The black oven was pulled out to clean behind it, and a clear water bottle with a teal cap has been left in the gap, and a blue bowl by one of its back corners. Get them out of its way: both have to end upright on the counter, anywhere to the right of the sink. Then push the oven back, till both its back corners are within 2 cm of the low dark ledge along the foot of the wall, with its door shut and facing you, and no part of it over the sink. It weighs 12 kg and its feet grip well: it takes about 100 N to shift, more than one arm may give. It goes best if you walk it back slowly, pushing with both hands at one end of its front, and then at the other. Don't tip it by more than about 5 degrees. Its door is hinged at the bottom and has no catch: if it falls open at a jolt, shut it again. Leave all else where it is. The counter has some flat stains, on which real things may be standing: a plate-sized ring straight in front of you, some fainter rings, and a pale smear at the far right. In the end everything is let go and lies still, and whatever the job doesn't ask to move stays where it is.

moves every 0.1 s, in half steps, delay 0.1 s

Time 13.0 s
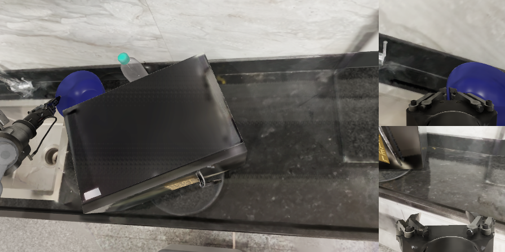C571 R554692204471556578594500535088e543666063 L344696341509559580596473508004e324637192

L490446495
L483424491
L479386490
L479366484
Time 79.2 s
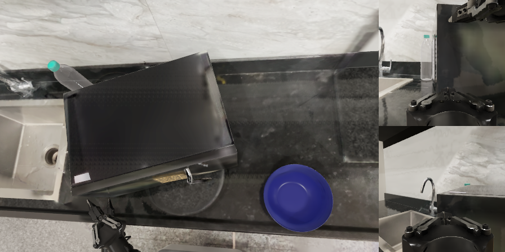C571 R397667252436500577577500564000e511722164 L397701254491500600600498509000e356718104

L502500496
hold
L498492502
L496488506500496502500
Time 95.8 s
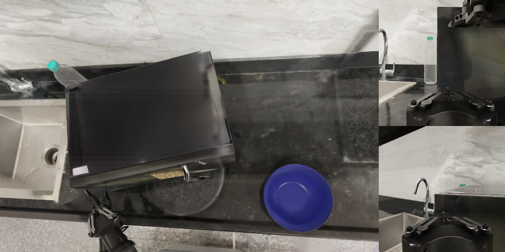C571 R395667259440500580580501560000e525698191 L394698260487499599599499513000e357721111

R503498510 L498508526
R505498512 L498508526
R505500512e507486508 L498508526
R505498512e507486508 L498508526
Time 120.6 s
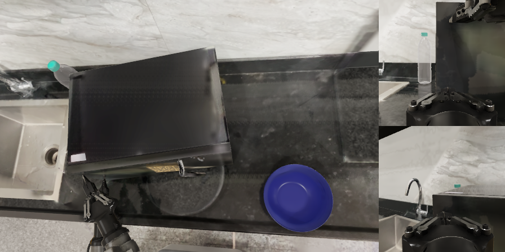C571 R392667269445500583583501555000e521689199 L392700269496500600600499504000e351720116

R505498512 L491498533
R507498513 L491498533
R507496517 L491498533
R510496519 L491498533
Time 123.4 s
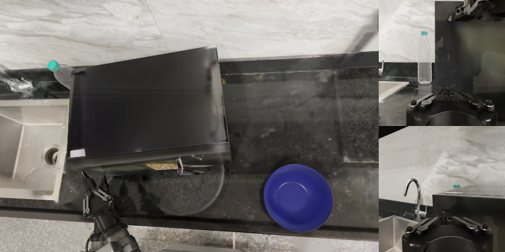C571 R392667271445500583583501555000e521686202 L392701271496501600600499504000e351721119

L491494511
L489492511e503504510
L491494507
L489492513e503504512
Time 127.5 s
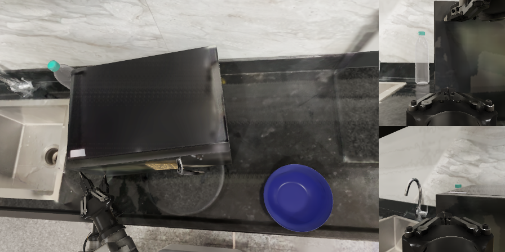C571 R390667271445500583583501555000e520686202 L391701272499500600600499501000e350720119

R509498513 L487494533
R509498513 L487494533
R509498511 L487494533
R509500513 L487494533
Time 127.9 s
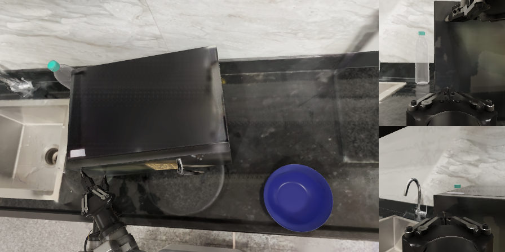C571 R390667272444500583583501556000e520686202 L391701272499500600600499501000e350720119

R511498515 L486494531
R511498517 L486494531
R514498521 L486494531
R516498523e512486503 L486496531
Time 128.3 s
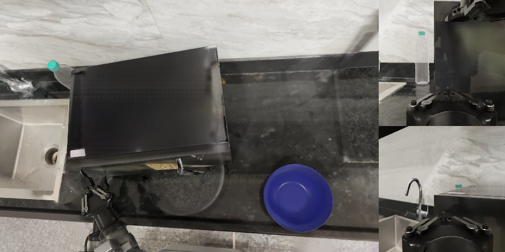C571 R390667272443500582582501557000e521685202 L391701272499500600600499501000e350720119

R516498523e510486503 L487494533
R516498525 L486494531
R516498525 L486494531
R516498527502506500500 L486494531
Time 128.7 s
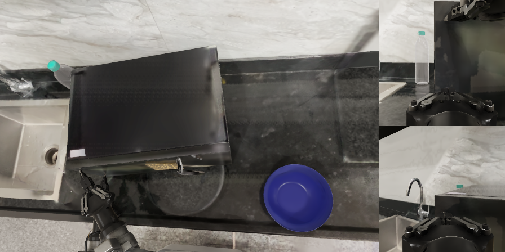C571 R390667272443500582582501557000e521684203 L391701272498500600600499502000e350720119

R516500525500506500500 L487494533e506510530
R514500525500506500500 L484492549e510514545
R514500527500506500500 L486492529
R512500523502506500500 L485494535e507510532
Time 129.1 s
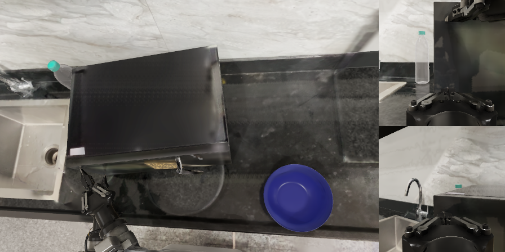C571 R390667273443500582582501557000e521684203 L391701273498500600600499502000e350720119

R514500523502506500500 L490496521e503506518
R514500523500506500500 L483492535e507510532
R514500523500508500500 L487494519
R512500521500506500500 L486494525e504506522
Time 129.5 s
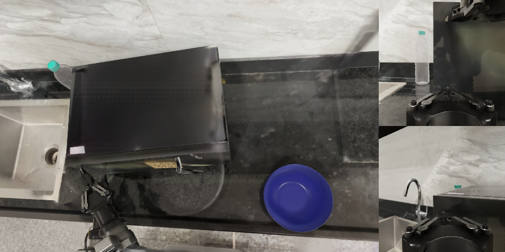C571 R390667274444500583583501556000e520683203 L391701274498500600600499502000e351720120

R512500521e500488506 L489496515
R510500521e500488506 L486494521e503506518
R511502517 L491494513
R513502511 L485492519e503506518
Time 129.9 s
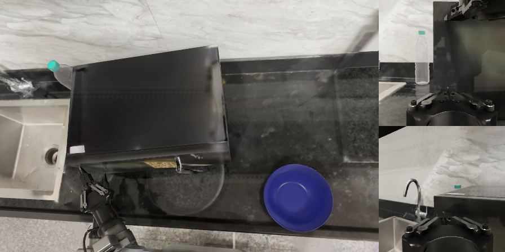C571 R389667274444500583583501556000e520683204 L391701274498500600600499502000e351721121

R511502509 L491496511
R508502503 L487494515e503504514
R508504501 L491496511
R504504498 L489494515e503504512
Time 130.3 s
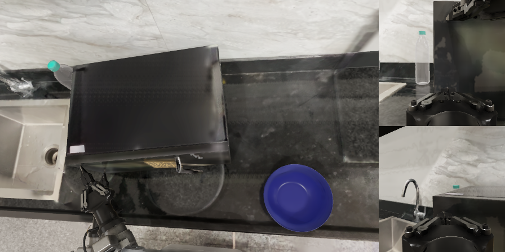C571 R390667275446500584584501554000e520683204 L391701275498500600600499502000e351721121

R502504496 L491494509
R500502496 L487492517e503504514
L491494511
L487492515e503504514
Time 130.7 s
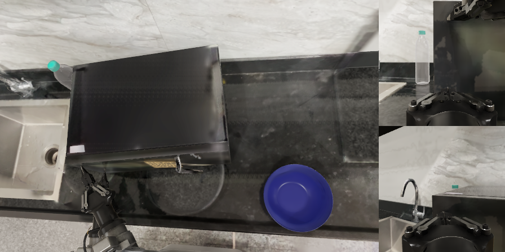C571 R391667274446500584584501554000e520683204 L391701275498500600600499502000e351721121

L491494509
L489492515e503504512
L491494509
L489492515e503504512
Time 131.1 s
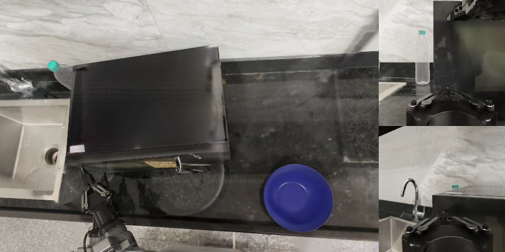C571 R391667274446500584584501554000e520683204 L391701275498500600600499502000e351721121

L491494509
L489490515e503504514
L491494509
L491492513e503504510
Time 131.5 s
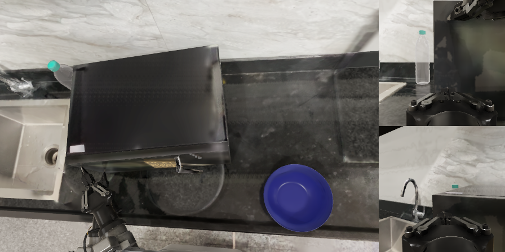C571 R391667274446500584584501554000e520683204 L391701275498500600600499502000e351721121

L493492509
L489490513e503504512
L493494509
L489492513e503504510
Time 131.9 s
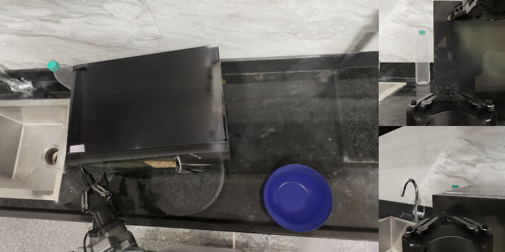C571 R391667274446500584584501554000e520683204 L391701275498500600600499502000e350721121

L493494509
L491492513e503504510
L492494507
L491490513e503504510
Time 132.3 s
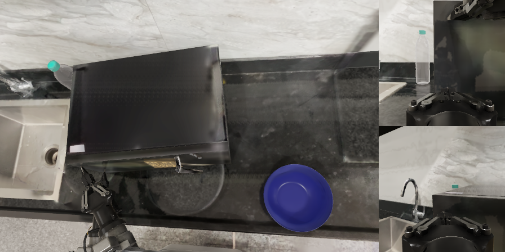C571 R391667274446500584584501554000e520683204 L391701275498500600600499502000e350721121

L493492509
L491492511e505504510
L492494507
L491492511e505504510
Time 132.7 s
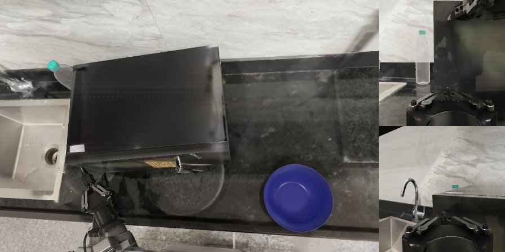C571 R391667274446500584584501554000e520683204 L390701275498500600600499502000e350721121

L493494509
L491492511e505504508
L492494507
L491492511e505504508
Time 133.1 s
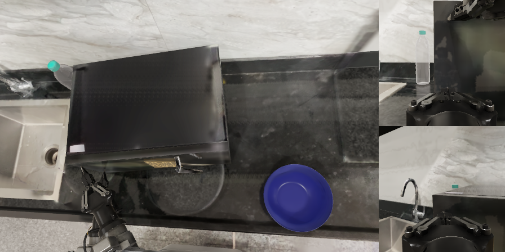C571 R391667274446500584584501554000e520683204 L391701275498500600600499502000e350721122

L492494507
L491492513e505504510
L493494509
L491492511e505504508
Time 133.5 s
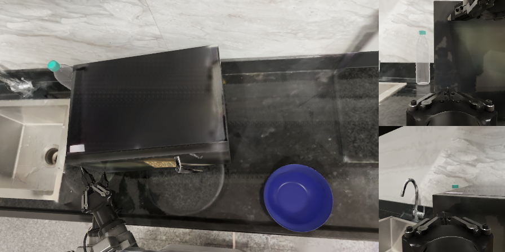C571 R391667274446500584584501554000e520683204 L390701275498500600600499502000e350721122

L492494507
L491492511e505504508
L492494507
L491492509e507504508
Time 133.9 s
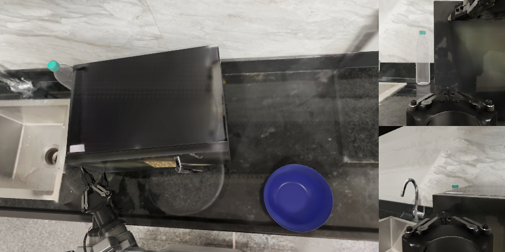C571 R391667274446500584584501554000e520683204 L390701275498500600600499502000e350721122

L492494507
L491492511e507504509
L492494507
L493492509e507504508
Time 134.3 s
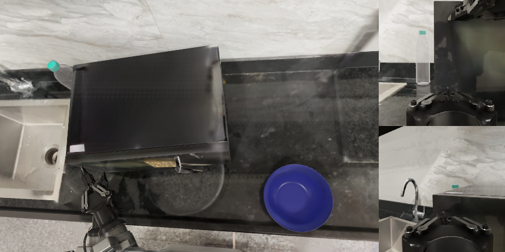C571 R391667274446500584584501554000e520683204 L390701275498500600600499502000e350721122

L494494506
L494496506
L494496506
L493496509500502500500
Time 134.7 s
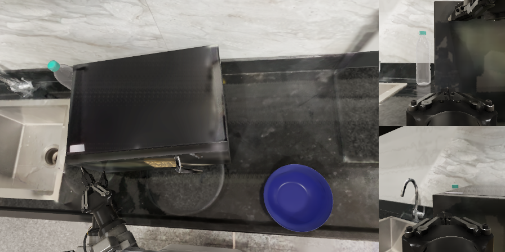C571 R391667274446500584584501554000e520683204 L390701275498500600600499502000e350721122

L493496511500506500500
L491494513
L491496515
L491496519
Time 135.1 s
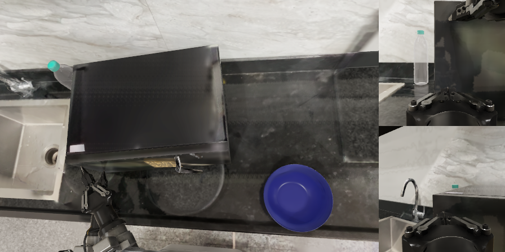C571 R391667274446500584584501554000e520683204 L390701275501501600600499499000e349720121

L490496521
L490496525
L488496527
L500500500500500500500
L500500500
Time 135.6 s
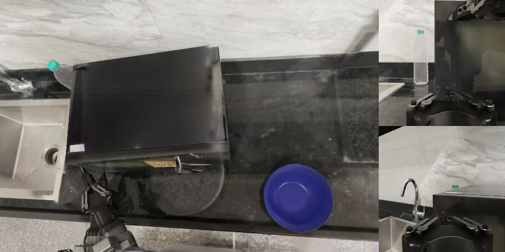C571 R391667274446500584584501554000e520683204 L390701276501501600600499499000e349720121

L503500486
L503500486
L499496492
L498496498
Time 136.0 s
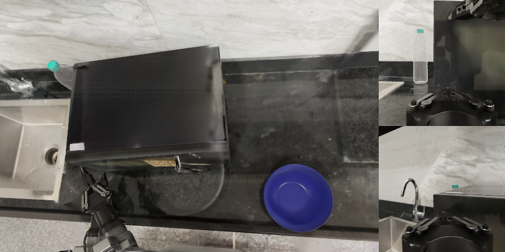C571 R391667274446500584584501554000e520683204 L391701274501501600600498499000e349719121

L492490501504500502500
L484484501506500504500
L486490505
L492496507
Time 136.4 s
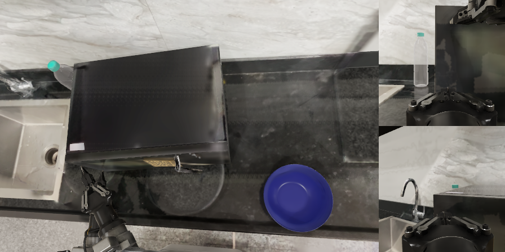C571 R391667274446500584584501554000e520683204 L389700275502499600600499498000e348719121

L496498506
L496498506
L496500506
L496498506
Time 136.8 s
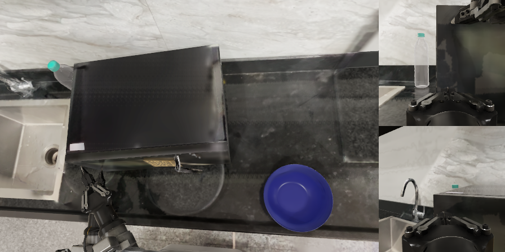C571 R391667274446500584584501554000e520683204 L389699276502499600600499498000e348719122

L496498506
L497500508
L497500512
L495498514
L495498518
L496498520
L494500523
L494498527
L494498527
L494500527
L494500527
L494498527
L494498527
L494498527
L494500527
L494500527
L494498527
L494498527
L494498527
L494500527
L494500527
R492502505 L494498527
R485504507500498500500 L494498527
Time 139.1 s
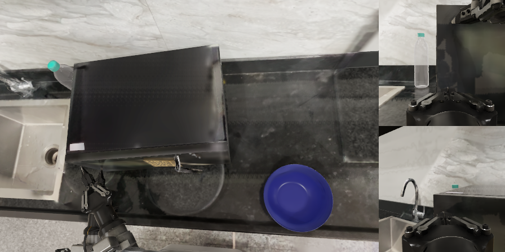C571 R390667274446500584584501554000e519683204 L389699276502499600600499498000e347719122

R491504509 L494498527
R503502510 L494500527
R507498509 L494500527
R509498513 L494498527
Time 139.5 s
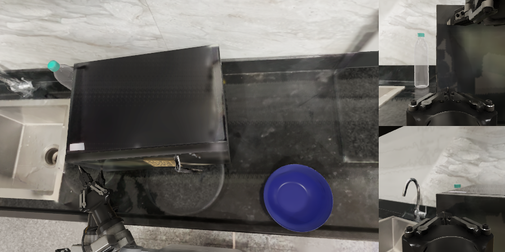C571 R389668275445500584584501555000e519683204 L389699276502499600600499498000e347719122

R509498513 L494498527
R509498513 L494498527
R507498513 L494500527
R509498513 L494500527
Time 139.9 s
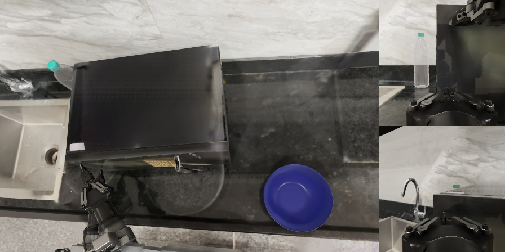C571 R389667276445500584584501555000e519683204 L389699276502499600600499498000e347719122

R511498513 L494498527
R513498517 L494498527
R514496519 L494498527
R516496521 L494500527
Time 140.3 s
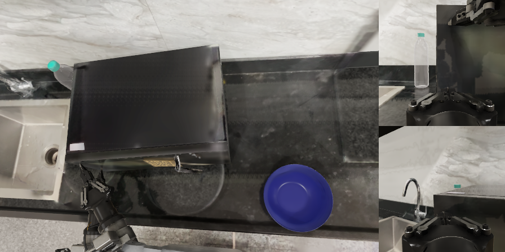C571 R389667276444500583583501556000e520682204 L389699276502499600600499498000e347719122

R516496523 L494500527
R516498523e506486506 L494498527
R516498525502506500500e504484506 L494498527
R516498525502506498500 L494498527
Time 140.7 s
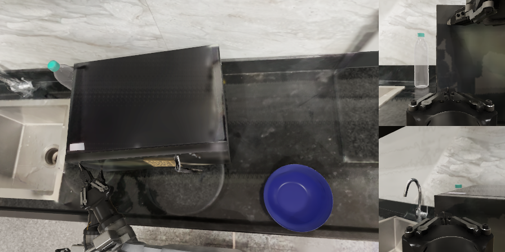C571 R389667276443500582582502557000e520681205 L389699276502499600600499498000e347719122

R518498527502508498500 L494498527
R518498529500508500500 L494500527
R516500529500508500500 L494498549e512516547
R518500529500508500500 L494496529
